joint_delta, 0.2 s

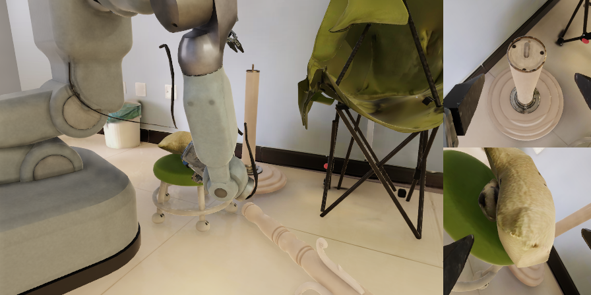R joints -87 12 -16 89 -45 44 54, 235 -256 284, 50 85 -17, 56 -17 81, 100. L joints -64 -59 98 -92 -139 29 -25, 658 53 590, 61 -28 -74, -42 -91 -1, 84. Camera -324 -976 591, 62 72 -29, 76 -65 1

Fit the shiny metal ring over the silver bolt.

R500500500500500500500501 L499500500498498499499499
